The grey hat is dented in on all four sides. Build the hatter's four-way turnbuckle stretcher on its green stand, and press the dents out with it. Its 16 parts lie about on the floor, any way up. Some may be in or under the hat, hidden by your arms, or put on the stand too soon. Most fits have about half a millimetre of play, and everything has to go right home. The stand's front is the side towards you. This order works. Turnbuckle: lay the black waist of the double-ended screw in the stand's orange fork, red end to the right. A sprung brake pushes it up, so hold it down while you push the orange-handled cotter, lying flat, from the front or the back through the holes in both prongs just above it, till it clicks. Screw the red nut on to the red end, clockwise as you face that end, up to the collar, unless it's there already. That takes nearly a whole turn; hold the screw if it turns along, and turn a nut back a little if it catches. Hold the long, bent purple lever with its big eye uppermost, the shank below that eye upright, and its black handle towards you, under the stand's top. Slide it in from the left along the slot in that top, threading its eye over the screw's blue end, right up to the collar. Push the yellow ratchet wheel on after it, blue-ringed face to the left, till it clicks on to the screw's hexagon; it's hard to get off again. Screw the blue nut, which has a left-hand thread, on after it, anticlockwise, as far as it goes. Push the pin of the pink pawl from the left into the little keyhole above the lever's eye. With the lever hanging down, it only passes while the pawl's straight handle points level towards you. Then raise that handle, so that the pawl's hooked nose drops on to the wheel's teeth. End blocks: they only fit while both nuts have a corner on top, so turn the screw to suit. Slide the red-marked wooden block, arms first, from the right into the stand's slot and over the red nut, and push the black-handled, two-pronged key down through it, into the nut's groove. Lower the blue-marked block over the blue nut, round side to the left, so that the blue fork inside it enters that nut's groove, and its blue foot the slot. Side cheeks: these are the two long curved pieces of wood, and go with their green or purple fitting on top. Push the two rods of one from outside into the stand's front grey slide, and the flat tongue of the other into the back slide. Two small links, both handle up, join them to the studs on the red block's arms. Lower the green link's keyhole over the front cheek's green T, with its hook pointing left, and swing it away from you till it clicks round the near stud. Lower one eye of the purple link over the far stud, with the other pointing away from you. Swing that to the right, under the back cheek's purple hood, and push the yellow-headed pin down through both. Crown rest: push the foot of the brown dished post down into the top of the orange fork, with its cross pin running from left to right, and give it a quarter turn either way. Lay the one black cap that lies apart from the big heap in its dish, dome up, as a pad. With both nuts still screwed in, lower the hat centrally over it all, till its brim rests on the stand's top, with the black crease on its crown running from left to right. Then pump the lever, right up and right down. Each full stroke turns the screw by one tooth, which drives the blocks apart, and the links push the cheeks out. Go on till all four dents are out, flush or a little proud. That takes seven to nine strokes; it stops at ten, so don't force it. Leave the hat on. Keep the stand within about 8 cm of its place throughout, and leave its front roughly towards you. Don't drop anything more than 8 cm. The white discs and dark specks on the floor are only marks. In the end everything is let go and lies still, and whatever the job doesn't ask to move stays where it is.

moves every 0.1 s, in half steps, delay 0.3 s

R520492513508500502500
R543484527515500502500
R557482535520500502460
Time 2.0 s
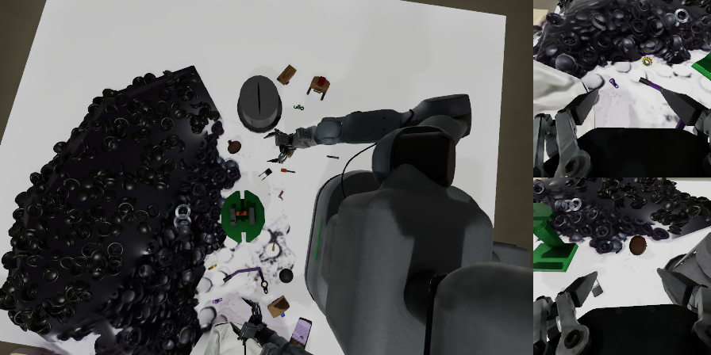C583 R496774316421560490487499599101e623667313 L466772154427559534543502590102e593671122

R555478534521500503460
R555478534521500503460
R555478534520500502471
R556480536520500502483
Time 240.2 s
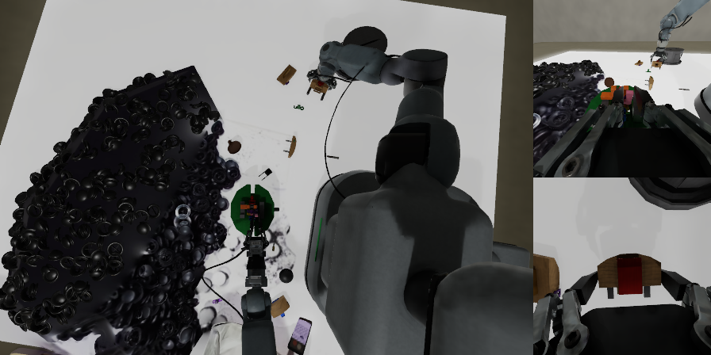C583 R562796399504599510591500459094e602661338 L489743250498525597600501502019e499658114

R500500500500500500460
R500500500500500500460
hold
hold
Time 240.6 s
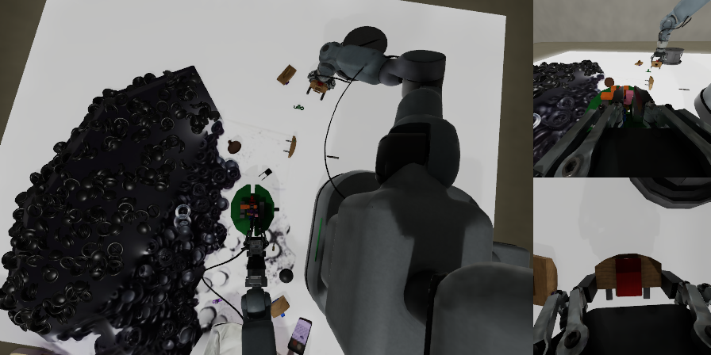C583 R562796399504599510591500459084e602661338 L489743250498525597600501502019e499658114

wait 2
R499470498 L500500496
R497442495498496501490 L499498491
R494448502 L500498493
R483466480498482504490 L501496494
R477474456495468503490 L505494492
R470474448493460504490 L502494489e519500485
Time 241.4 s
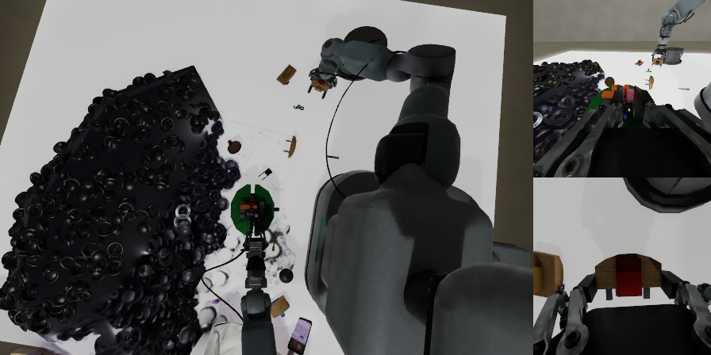C583 R562790399504599509591500459084e606657339 L488743248497525597600501502019e499658113

R463474450494460506490 L502494489e521502484
R469476451494460506490e516468506 L501494490
R470478448494460506490 L501492490502498499500
R468478449495462508490 L501490490502498499540
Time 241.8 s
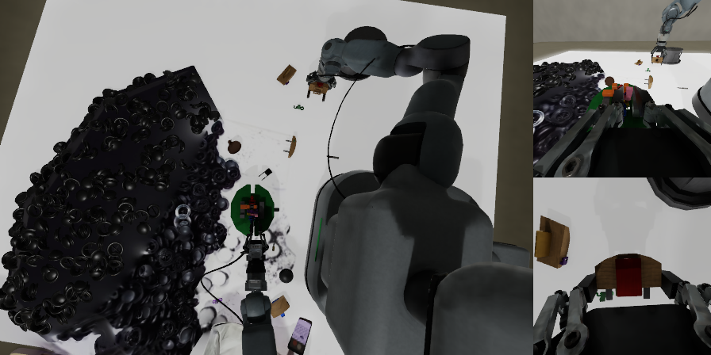C583 R558785391500600506598501480084e609650341 L489742246498526597600501502019e501657111

R467476448495462508490 L501490490502498499540
R470478448495462508490e493448526 L497488492505496497533
R468478449495460508490e484444531 L497486492505494497514e523504488
R474478448497460507490 L497488492504496495505e525506487
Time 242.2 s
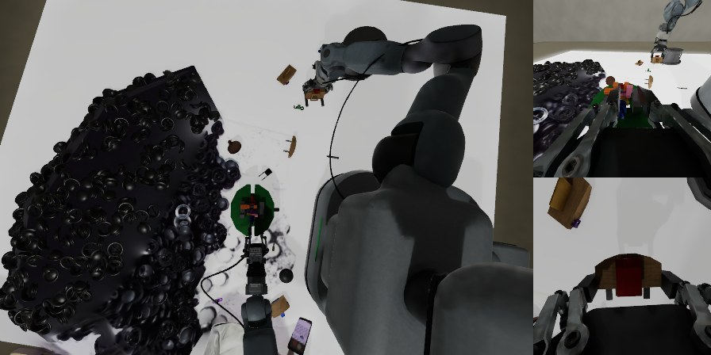C583 R552781381494600502599505508084e611643343 L489741244497525597600501503039e503657109

R475480442496462509490 L498488494504496495500
R473480442496462509490e478450526 L495486496505494497500
R469478447496462509490e465444531 L497486495505494497500
R472478444498460508490 L497488495505496497500
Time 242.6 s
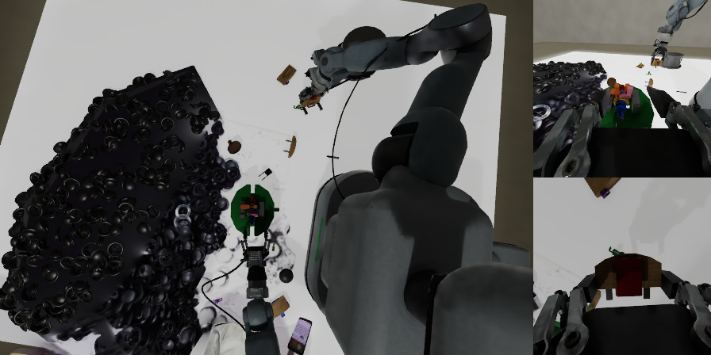C583 R546776371489599497593511536084e609633347 L488739242494522597600498506062e507656107

R478480443499462510490 L497488495505496497500
R471478443499462513490e474462519 L496488493504494495500e522506491
R467478445499462513490e466460521 L496488493504494495500e527508490
R470478445500462512490 L497486495507494496500
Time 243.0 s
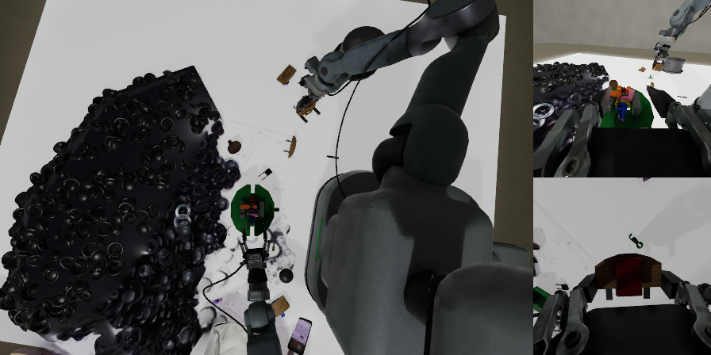C583 R541772361484598492578518560084e605625352 L487737240491519598599496510062e508656105

R474478443500464512490 L496486498507496496500
R471478443500464512490 L497490495504496495500
R467476445501464513490e480480510 L494488494505494497500
R467476445502464515490e482480509 L497486495505494497500e525506491
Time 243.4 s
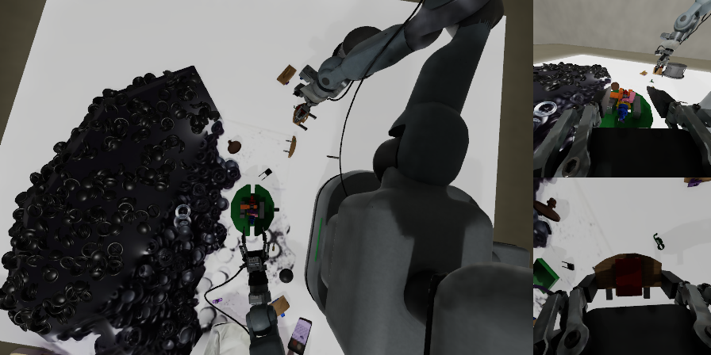C583 R535768351478597487557523579084e601619354 L486734239488516598599492513062e512657104

R471478443501462513490 L497488495505496497500e527506490
R473478442501464513490 L496488493505496497500
R469476444502464515490 L494488494504494495500
R470476441503464517490 L496488493504494495500
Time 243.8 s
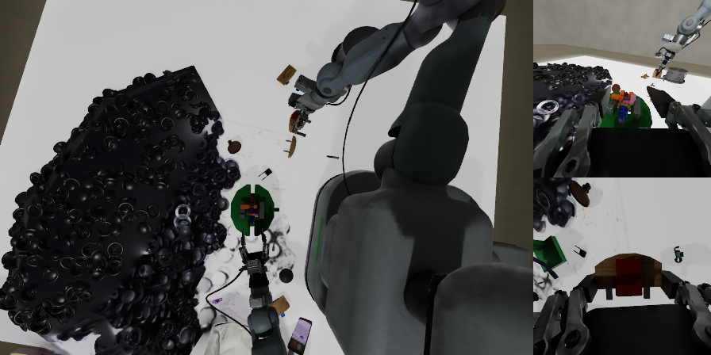C583 R529764340473595483532525591084e599616355 L486732238485513598598489516062e514657103

R468476442503466517490 L498486497505496497500
R470476441503466517490 L497488495505496497500e525506494
R469476444503464517490e478490509 L497486495505496497500e531508492
R471476443503466517490e473490510 L496488493504494495500
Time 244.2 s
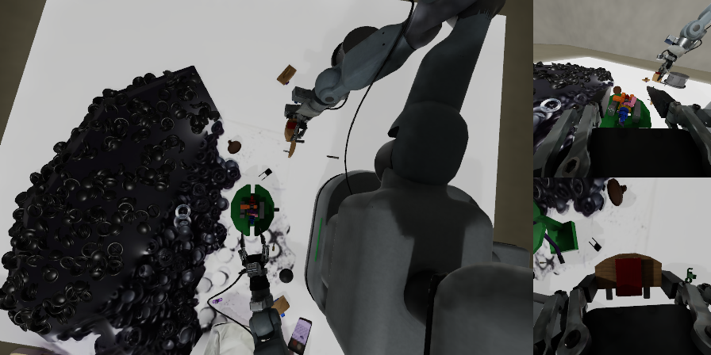C583 R523760330468592479504524597084e597615356 L485730236482511598597486520062e517657101

R471478443505466518490 L494488494504494495500
R474478443506466517490 L497486495505494497500
R473478446506466517490 L497486495505494497500
R469476444507466519490 L497488495507496496500e526506496
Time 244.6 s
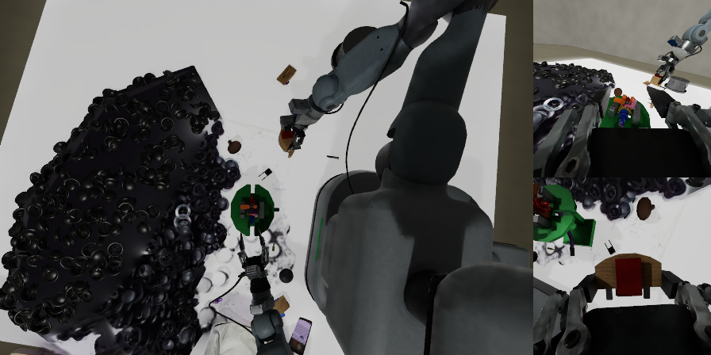C583 R517755320463589473477519595084e593613357 L484728235479509597596483522062e521657100

R470476445508468521490 L495486496507496496500e528508496
R471476443507468519490 L493490493504494495500
R475478442507468519490 L496490493504494495500
R474476443508468521490 L497486495505496497500
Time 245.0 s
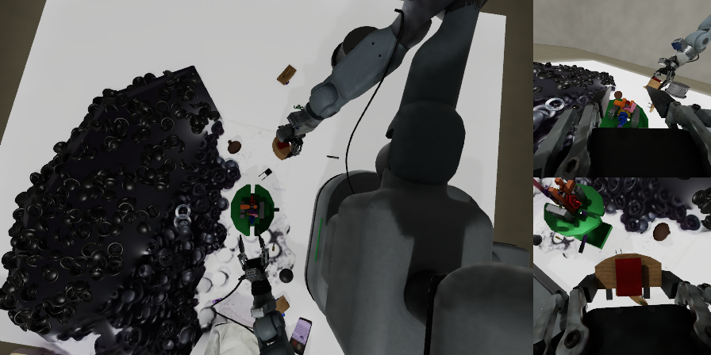C583 R511751310458585469452508587084e589613359 L483726233476505597595479525062e523657099

R476478444508470521490 L497486495505496497500
R474478443508470521490 L497486495505494497500e528506496
R475478442510470520490 L497488495505494497500e533508496
R475476442511470521490 L498488497505496497500
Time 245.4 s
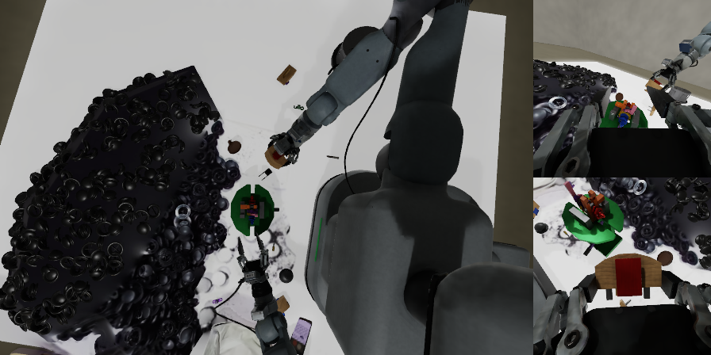C583 R505747300453581465433493574084e583613360 L482724232472503596593476528062e526657099

R475476442509470522490 L495486496505496497500
R476478444509470522490 L497484495505496497500
R475478445511470521490 L497486495504494495500e527504497
R477478446511472521490e468514501 L497486495506494494500e532508499
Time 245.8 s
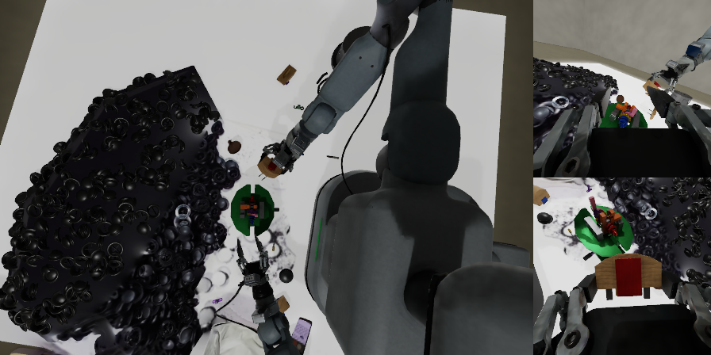C583 R499742289449577461421476556084e575614362 L481722230469501595591473530062e530658098

R475476445512472523490e469516500 L498486497507496496500
R475478445512474523490 L495488496505496497500
R471474443513474525490 L495486496505494497500
R474476443513474525490 L497486495505494497500e528506499
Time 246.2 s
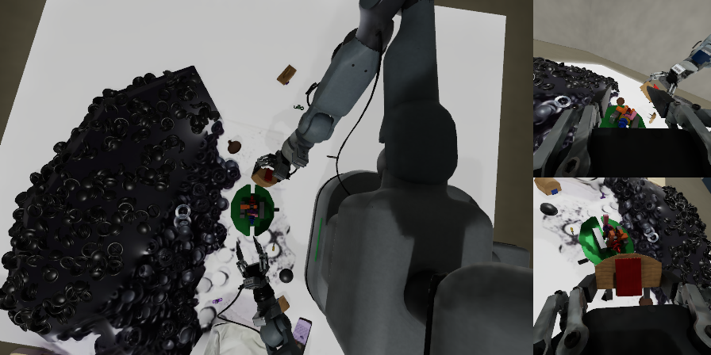C583 R494738279446572457416458535084e565615362 L480719229466499594589469533062e534658097

R474474443512474526490 L497486495505496497500e533508500
R475476445513474525490e458518493 L495486496507494496500
R473476446513474525490e460518492 L495486496507494496500
R474474443513476525490 L498486497505496497500
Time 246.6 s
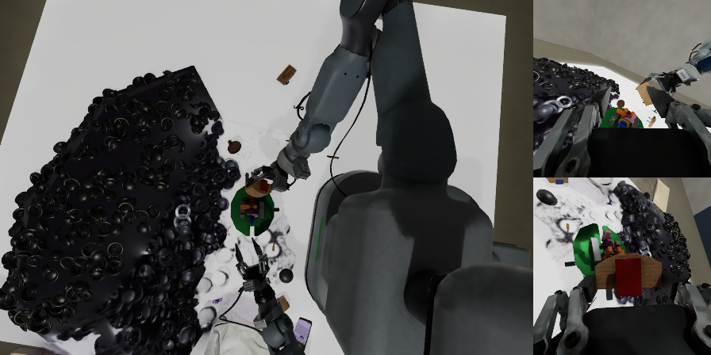C583 R488734269442567453421440514084e555618362 L479717228462497593587466535062e536658097

R473476446514476526490 L495486496505496497500e526504500
R474474443514476526490 L494488499505496497500e533510503
R473474446514478526490 L494488502504494495500
R472472444515478528490 L493490504
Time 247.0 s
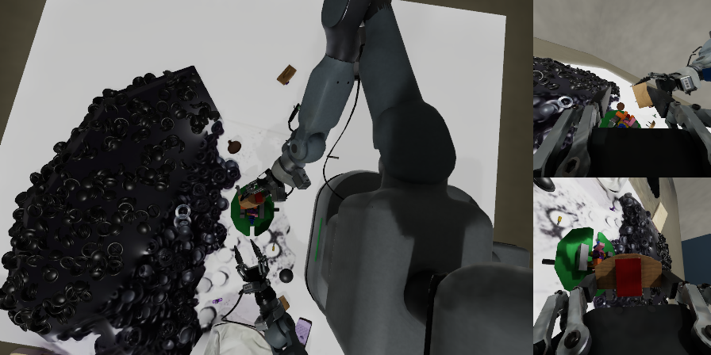C583 R483730258439561450433427492084e546621360 L479715226459495591585462536062e539659096

R473474446515478528490e458522482 L495490508
R483482466508488516490e483518492 L494494506e526514507
R487488473506492513490 L494494506e531518511
R485488469511488517490 L496496505503498501500
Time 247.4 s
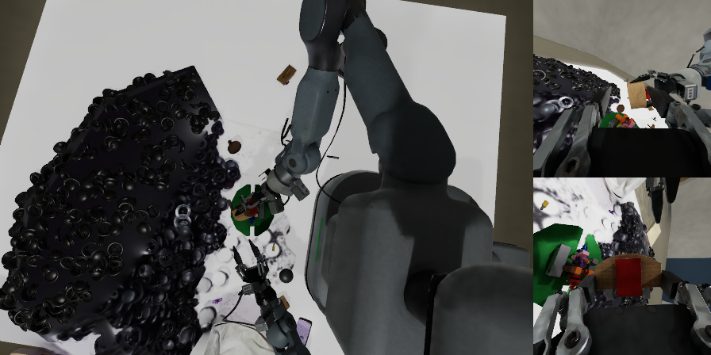C583 R477725248436555446451417473084e534624356 L478714227457495590583460538062e543660097

R484486467510488515490 L498496504
R488490481506492510490e496512498 L499498503
R490492485505494508490e507516500 L499500503e521510508
R490494488505496508490 L498500504e525514510
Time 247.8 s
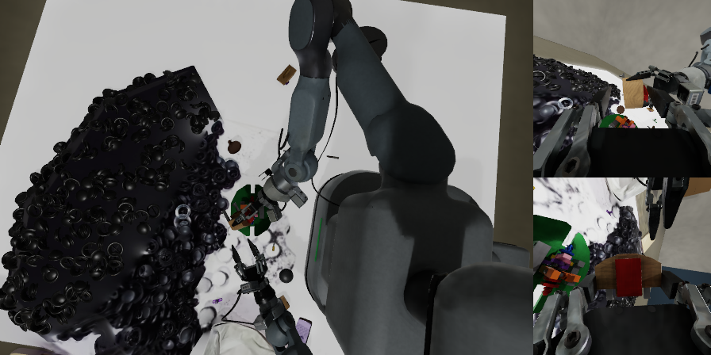C583 R474723242435551445463414464084e529626354 L477713228456494590583459538062e547662098

R490492485504494510490
R491492486503494508490
R491494489504496507490e508514502 L499500503
R493492488504496507490e514518503 Le520510509
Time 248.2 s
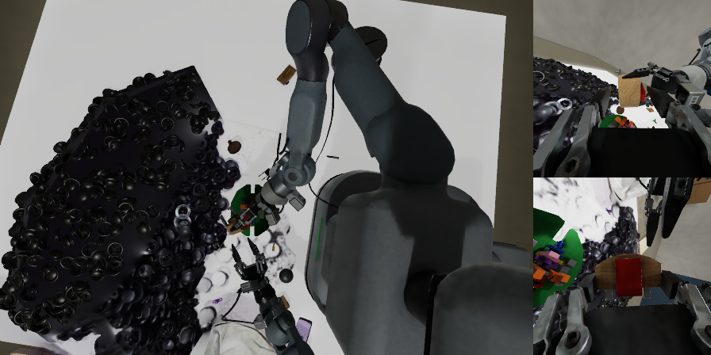C583 R472721238434550444471414458084e527628353 L476713228456494590583459538062e550664099

R494494490502498506490 Le523512509
R495494492
R497496495
R499496498e512506504
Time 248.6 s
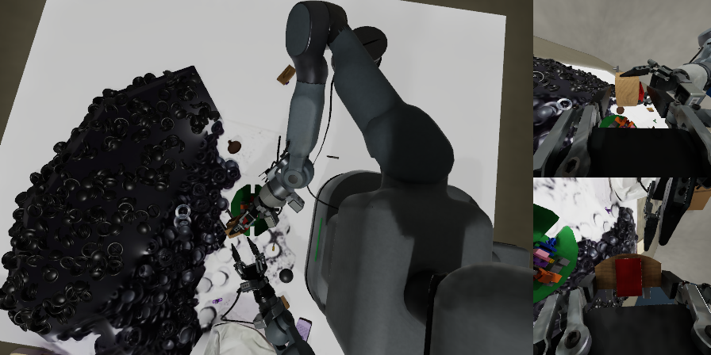C583 R471720236433548443476414455084e528630352 L476713229456494590583459538062e551665100

Re512506504
hold
R498496497
R499498498
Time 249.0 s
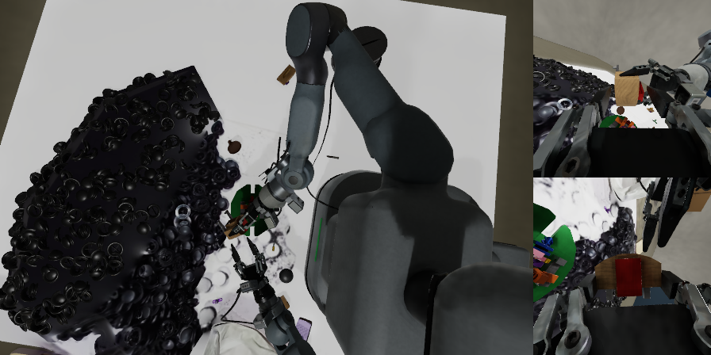C583 R471720236433548443477414455084e528631352 L476713228456494590583459538062e553665100

hold
hold
hold
hold
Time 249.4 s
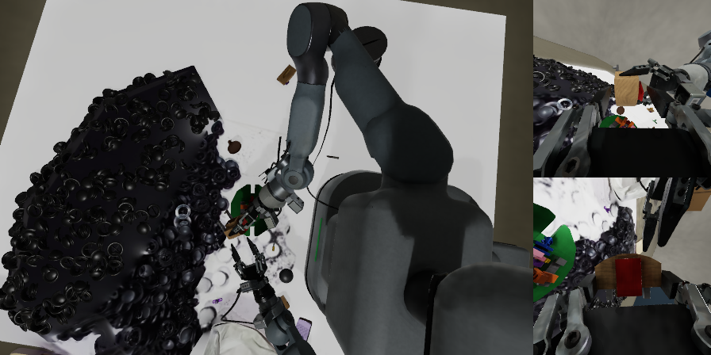C583 R471720236433548443477414455084e529632353 L476713228456494590583459538062e553666101

L491500515
L484500527
L486500519
L490502514
L489504516e511518517
L490500518e512520516
L489500512
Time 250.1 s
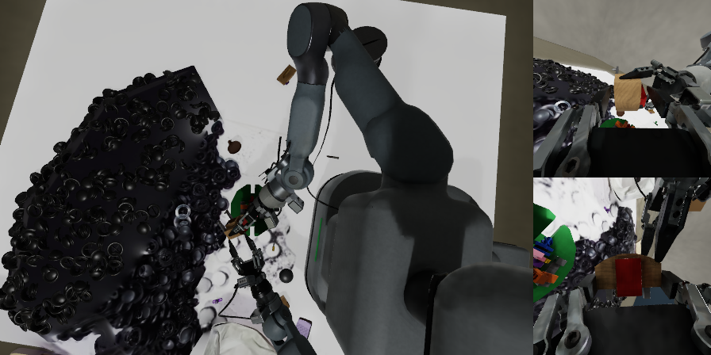C583 R471720236433547443478414455084e529632353 L474712232456493590583459538062e552668103

L490500511
L490500511
L493500511
L495502510
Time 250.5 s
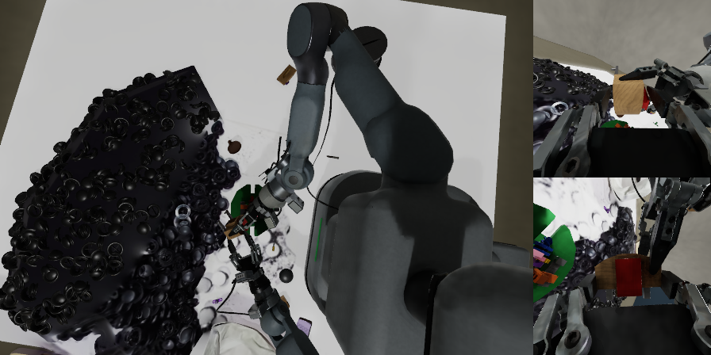C583 R471720236433547443478414455084e529632353 L473712235456493590583459538062e554671105

L497502507498498501460
L498502501498498501460
L501498502500500500460
L500498500500500500460
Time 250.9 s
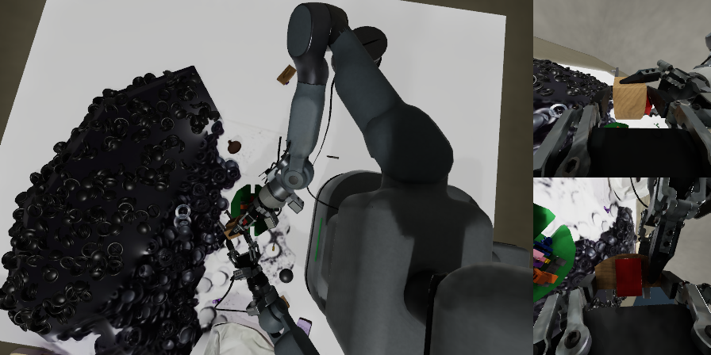C583 R471720236433547443478414455084e529632353 L471712238456494590583460538057e553673107

L500498500500500500460
L500498500500500500460
hold
hold
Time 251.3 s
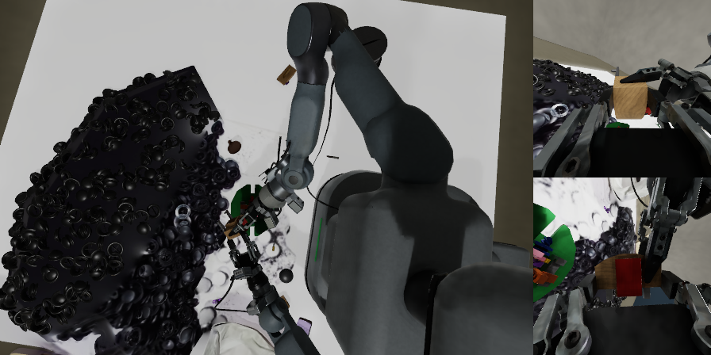C583 R471720236433547443478414455084e529632353 L471712238456494589583460539047e553673107

hold
hold
R500500500502500499514
R500500500502500499509
R500500500500500500507
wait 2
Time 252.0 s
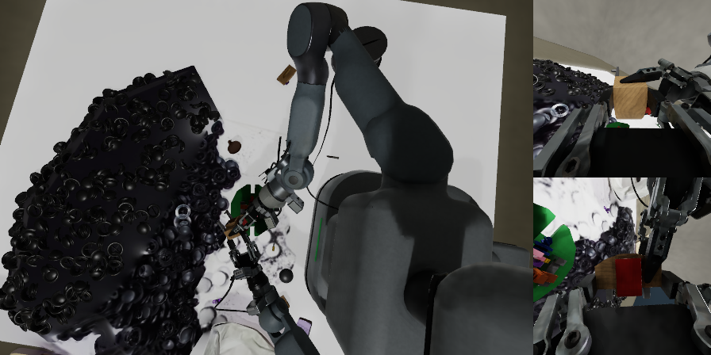C583 R470720236433547443478414455088e529632353 L471712238456494589583460539047e553673107

hold
R514494510
R522486519
R525484517
R517488508e544500517
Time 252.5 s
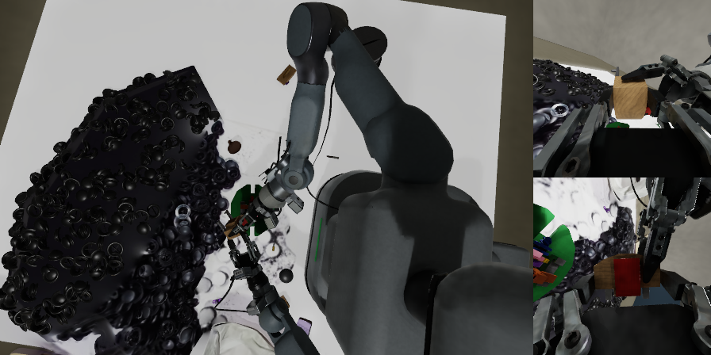C583 R471719236433547443478414455092e529631353 L471712238456494589583460539047e553673107

R514490508e547506515
R514494510
R513492509
R511494507
